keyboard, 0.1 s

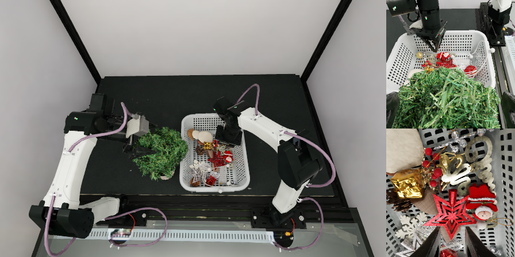R 97 841 450, -16 99 1, 96 16 -24, 22. L -154 638 370, 86 50 8, 5 7 -100, 93. Camera 941, -3 84 54, 100 4 0

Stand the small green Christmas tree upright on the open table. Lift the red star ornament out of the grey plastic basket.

R> f4 k1 x1
